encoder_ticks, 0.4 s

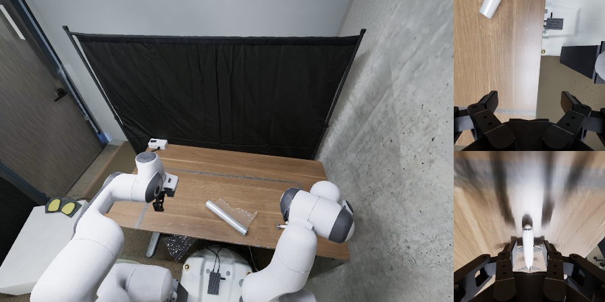R joints -10 29 -30 -126 44 118 -28, 391 -469 40, -2 55 -84, -100 -2 0, 37. L joints 1 -41 0 -153 1 112 45, 332 260 315, 0 1 -100, -100 -1 0, 85. Camera -90 -57 1151, 69 4 -72, 9 -100 3
1930,2373,1711,615,2546,3387,1727,37,2058,1585,2044,310,2055,3326,2560,85

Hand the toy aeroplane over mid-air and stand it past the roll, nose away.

1921,2400,1716,636,2554,3385,1710,37,2058,1585,2044,310,2055,3326,2560,85
